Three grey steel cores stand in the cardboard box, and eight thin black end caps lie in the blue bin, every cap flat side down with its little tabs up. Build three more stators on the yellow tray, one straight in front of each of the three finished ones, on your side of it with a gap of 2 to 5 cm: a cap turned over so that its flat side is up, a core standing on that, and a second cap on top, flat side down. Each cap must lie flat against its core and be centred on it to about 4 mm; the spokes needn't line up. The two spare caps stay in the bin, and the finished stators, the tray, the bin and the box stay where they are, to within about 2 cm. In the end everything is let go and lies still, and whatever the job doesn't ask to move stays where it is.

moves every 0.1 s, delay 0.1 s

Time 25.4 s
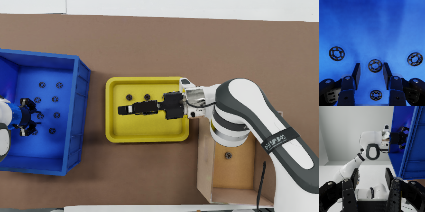C585 R473640257401500487500600500055e588584170 L383711253500600500496500600040e391580154

L500507506
L500506506
L500505506
L500504506
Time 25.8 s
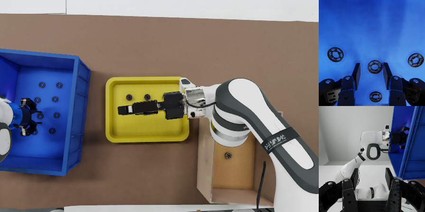C585 R473640257401500487500600500055e588584170 L383712253500600500496500600040e391580155

L500503506
L500503505
L500503505
L500502505
L500502505
L500501505
L500501505
L500501505
L500501504
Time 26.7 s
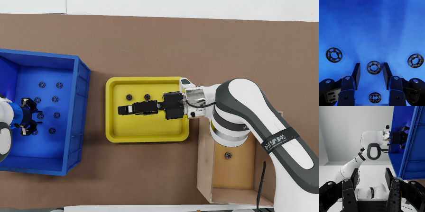C585 R473640257401500487500600500055e588584170 L382712253500600500496500600040e390580155

L500501504
L500501503
L500501503
L500501503
L500501503
L500501503
L500501503
L500501503
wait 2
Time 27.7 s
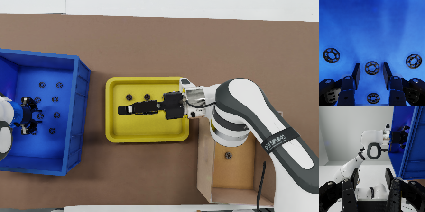C585 R473640257401500487500600500055e588584170 L382713254500600500496500600040e390581156

hold
hold
hold
hold
L501499499500500500460
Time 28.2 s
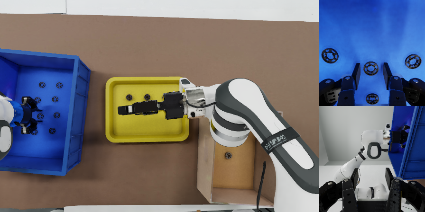C585 R473640257401500487500600500055e588584170 L382713255500600500496500600040e390581157

L501499499500500500460
L501499499500500500462
L501500498500500500477
L501500498500500500477
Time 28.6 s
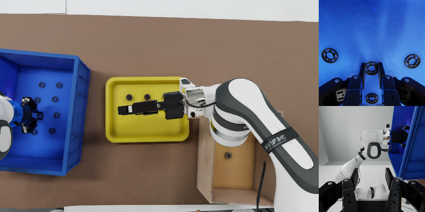C585 R473640257401500487500600500055e588584170 L382713255500600500496500600023e390581156

L501500498500500500477
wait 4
L500490498
L500480498
L501458498
L502438498499500499490
L504420497500500497490
L506411496500500494490
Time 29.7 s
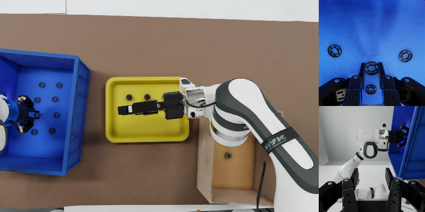C585 R473640257401500487500600500055e588584170 L382704256499600500496500600023e391580152

L509409495501500489490
L511411494501500485490
L517417495501501479490
L524423496502501476490
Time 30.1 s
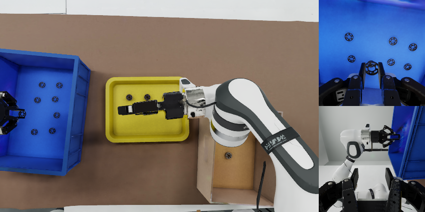C585 R473640257401500487500600500055e588584170 L384675255508600501493500600023e392578140

L535440498502502472490
L543454499503502470490
L550469499503502469490
L553477498503502469490
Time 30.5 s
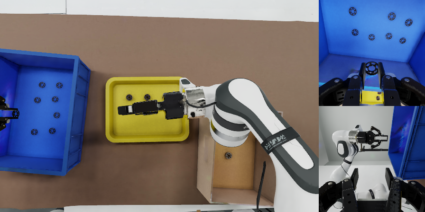C585 R473640257401500487500600500055e588584170 L394661255532595503491500600023e392578136

L555479497503502468490
L555481497504502468490
L553482497504501468490
L552483496504501468490
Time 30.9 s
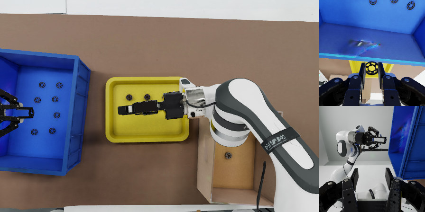C585 R473640257401500487500600500055e588584170 L407656255555584505491500600023e391578136

L552482496504501468490
L552481497505501468490
L551481498505500468490
L550481499505500468490
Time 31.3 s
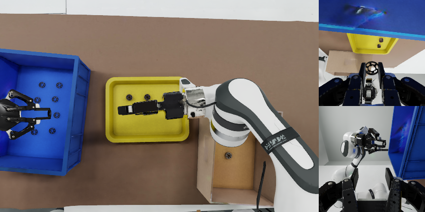C585 R473640257401500487500600500055e588584170 L425652255578562508490501599023e390578136

L549481499505499468490
L548480500505499468490
L547480501506499468490
L547479501506498469490
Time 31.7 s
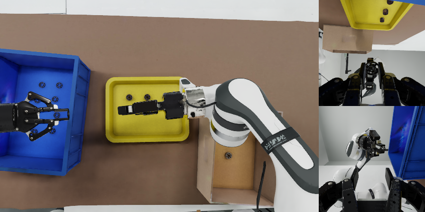C585 R473640257401500487500600500055e588584170 L438649254591540509489502599023e390578138

L546480502506498471490
L545480502505498474490
L544480503505498478490
L542480504505498482490
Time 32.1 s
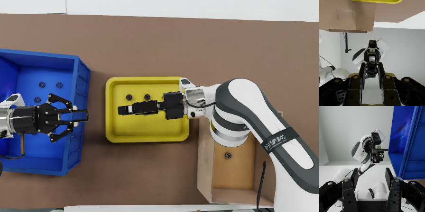C585 R473640257401500487500600500055e588584170 L454645254599514510489503599023e391578142

L530483505505497487490
L525485505505497489490
L521486506504497491490
L515488507504497493490
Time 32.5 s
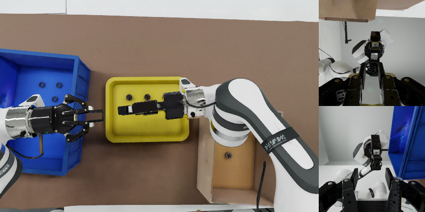C585 R473640257401500487500600500055e588584170 L464642254599505510490503599023e392578144

L514490507504497494490
L513491508504496495490
L513491510504496496490
L513492510504496496490
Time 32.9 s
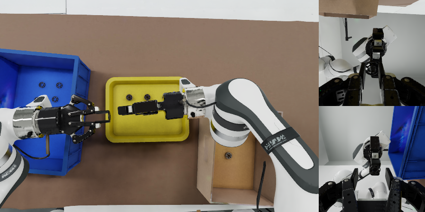C585 R473640257401500487500600500055e588584170 L468641253600503509491504600023e392578144

L511492511505496497490
L510492511505496497490
L510492512504496497490
L510492513504496496490
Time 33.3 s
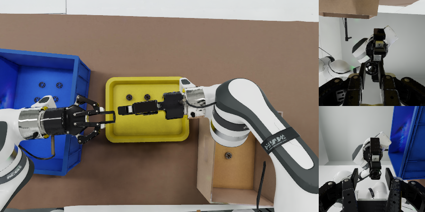C585 R473640257401500487500600500055e588584170 L471641253600504509491503600023e393578144

L511491513504496496490
L511492514504496496490
L509492514504496497490
L506492514504496497490
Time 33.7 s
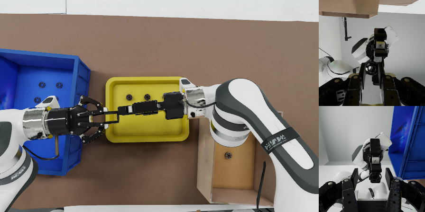C585 R473640257401500487500600500055e588584170 L474641253599503509490504599023e393578144

L503492513505496497490
L502492513504496496490
L502492513504496496490
L502492513504496496490
L502492513504496496490
L502492512504497496490
L502492512504497497490
L502491512504497497490
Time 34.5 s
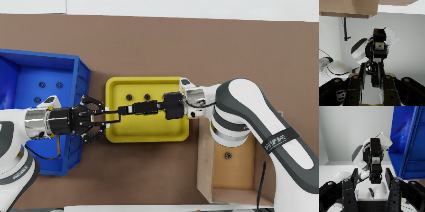C585 R473640257401500487500600500055e588584170 L474641253599503510490504599023e393578144

L502491512505497497490
L502492512504497497490
L501492511504497497490
L501492511504497497490
L501492511504497497490
L501492511504497497490
L501492511504497497490
L501494510504497497490
L501496508502498498490
L501499505
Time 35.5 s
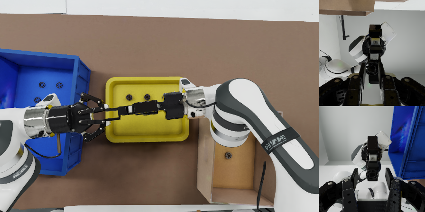C585 R473640257401500487500600500055e588584170 L474639255599501512488501599023e394578145

L501499503
L501499502
L501499502
hold
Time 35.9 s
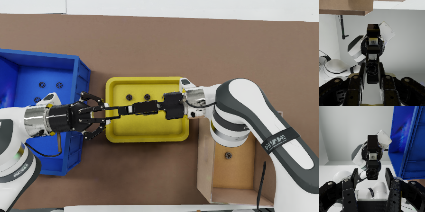C585 R473640257401500487500600500055e588584170 L474639256599500512488501599023e394578145

hold
hold
R500500500500500500460
R500500500500500500460
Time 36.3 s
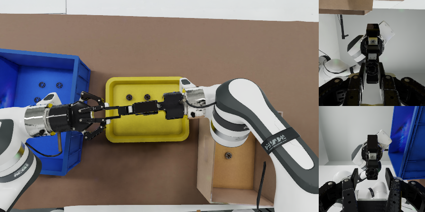C585 R473640257401500487500600500055e588584170 L474639256599500512488501599023e394578146

R500500500500500500460
R500500500500500500461
R500500500500500500477
R500500500500500500477
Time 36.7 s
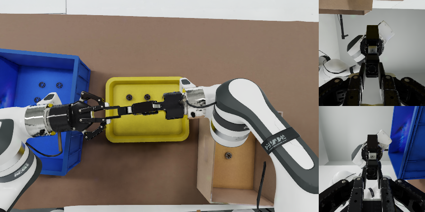C585 R473640257401500487500600500023e588584170 L474639256599500512488501599023e394578146

R500500500500500500477
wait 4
L500500500501500500517
L500500500500500500517
L500500500500500500517
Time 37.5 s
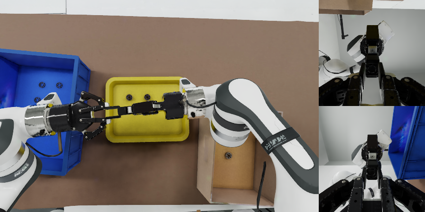C585 R473640257401500487500600500023e588584170 L474639256599500512488500599030e394578146

L500500500500500500509
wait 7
R509501501 L491500498
R518502502 L481500498
R519511502 L468503497
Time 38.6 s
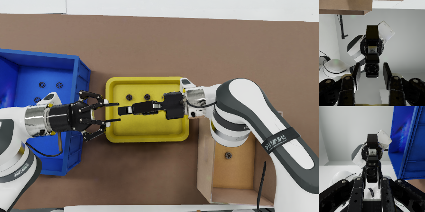C585 R474640257401500488500600499023e588584170 L474639256599500513487500599040e394578146

R516520502501499498490 L456506496500500501500
R510528500502499494490 L448510492500502505500
R505531500502499491490 L446513489499503509500
R499533502503499486490 L447514488499503515500
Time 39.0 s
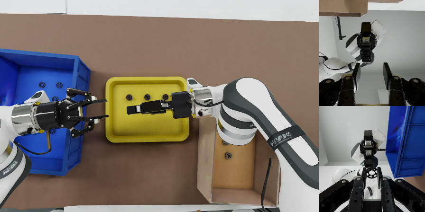C585 R480645257401503487503600499023e589584171 L462642259599504515485499599040e392578145

R496535505504500481490 L449513487498504519500
R493536506503500476490 L450509488497503524500
R489532506503500474490 L450508490496502527500
R487528507503501472490 L450508492496501529500
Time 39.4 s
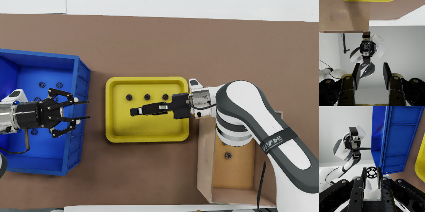C585 R481655257403520487520598503023e589584170 L450647258597520512488497599040e391578144

R487526508503501472490 L449509492496501529500
R488525508503502472490 L448511492496501529500
R488526508503502472490 L448512493496501529500
R489526509503502473490 L447513493496500530500
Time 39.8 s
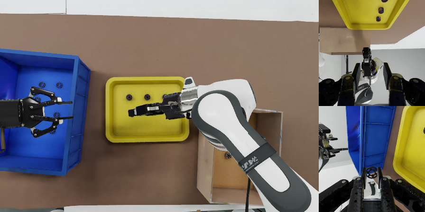C585 R479665257415551487551586507023e586584168 L435651258586550509491497600040e390578139

R488527510504502473490 L447513494496500530500
R487528512504502473490 L448513494496499530500
R486530514504502473490 L448513493496499530500
R485532515504502474490 L448515493497499530500
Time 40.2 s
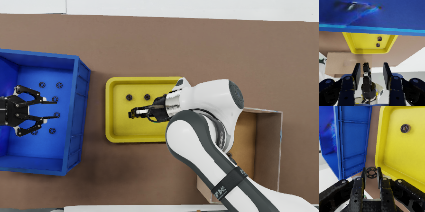C585 R480673255434574490574567510023e583585168 L422656258569572507493497600040e391578138

R484533517504502474490 L448516493497499530500
R483533517504502474490 L451522493497499530500
R482533517504502474490 L454526493497499531500
R482532516503501474490 L462533493497499531500
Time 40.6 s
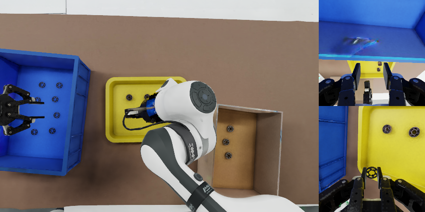C585 R479682256457590494590543512023e577588171 L409662258546589504496497600040e392578138

R482532515503501474490 L468539493497498531500
R483532515503501475490 L475546493497498529500
R483532515504501476490 L478550493497498528500
R483532514504501479490 L480551493498499524500
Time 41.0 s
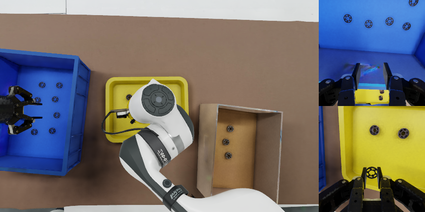C585 R479691257482598496598518513023e568594174 L405673257519598502497499600040e394578140

R483531514504501482490 L480551494498499521500
R483527513503501487490 L480549494499498515500
R484523513503501491490 L480547495499498511500
R486516511503500494490 L481533495499498507500
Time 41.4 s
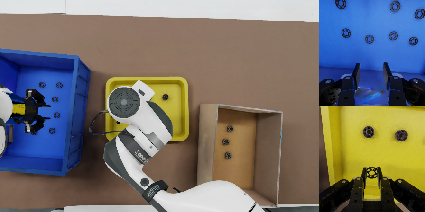C585 R477699258497600498599503513023e561600177 L404688257505600501498500600040e394578145

R488512510502500497490 L481528495499498506500
R488510508502500498490 L482524495500498505500
R488507507 L483517495500498505500
R488509506 L485516494500498505500
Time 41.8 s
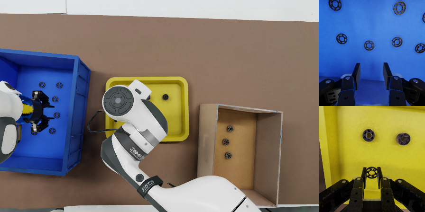C585 R477701259499600498599501513023e559603179 L403696257505600500497500600040e394579149

R488511506 L485515494500498505500
R488513506 L486514494500498505500
R488514506 L486514494500498505500
R487515506503501499490 L486513495500498505500
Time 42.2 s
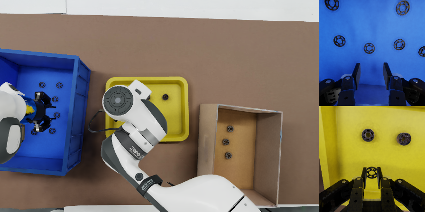C585 R477703259499600497599501513023e559603179 L403699257504600500497500600040e394579151

R487515507503501499490 L486512495500499505500
R486512507503500500490 L486512495500499505500
R486509508504500500490 L486511495500499505500
R486507508504500500490 L486512495500498504500
